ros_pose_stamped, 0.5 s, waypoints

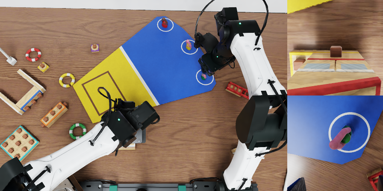R 416 -219 130, 9 3 -100, 55 -83 3, 60. L 191 76 95, 24 2 -97, 1 -100 -1, 80. Camera 15 40 893, 36 -3 -93, 0 -100 3
right_pose: {position: {x: 0.4162, y: -0.2190, z: 0.1304}, orientation: {x: -0.956, y: -0.288, z: -0.049, w: 0.001}}
right_gripper: {position: 0.0605}
left_pose: {position: {x: 0.1915, y: 0.0761, z: 0.0949}, orientation: {x: -0.992, y: -0.005, z: -0.122, w: 0.007}}
left_gripper: {position: 0.0796}

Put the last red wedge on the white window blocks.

right_pose: {position: {x: 0.5051, y: -0.3127, z: 0.0946}, orientation: {x: -0.985, y: -0.118, z: -0.126, w: 0.015}}
right_gripper: {position: 0.0595}
left_pose: {position: {x: 0.1825, y: 0.0778, z: 0.1233}, orientation: {x: -0.993, y: -0.004, z: -0.117, w: 0.013}}
left_gripper: {position: 0.0809}
